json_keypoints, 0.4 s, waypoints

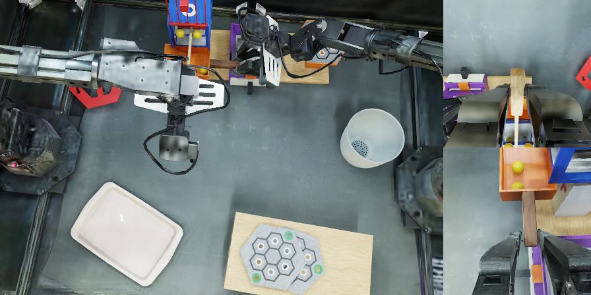R 215 28 115, -6 77 -63, 100 7 -1, 15. L 85 117 200, 26 3 -96, -6 100 1, 13. Camera -225 24 916, 29 2 -96, 10 -99 1
{"right": {"points": [221.7, -65.0, 191.2, 197.3, 26.6, 115.5, 232.3, 29.0, 115.3]}, "left": {"points": [53.8, 113.1, 315.9, 84.4, 133.2, 200.5, 86.5, 100.0, 200.0]}}

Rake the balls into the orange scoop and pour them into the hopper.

{"right": {"points": [221.7, -65.1, 191.0, 204.8, 27.0, 115.3, 224.7, 28.4, 115.1]}, "left": {"points": [36.6, 115.2, 320.7, 68.4, 127.5, 205.2, 69.6, 107.6, 205.1]}}
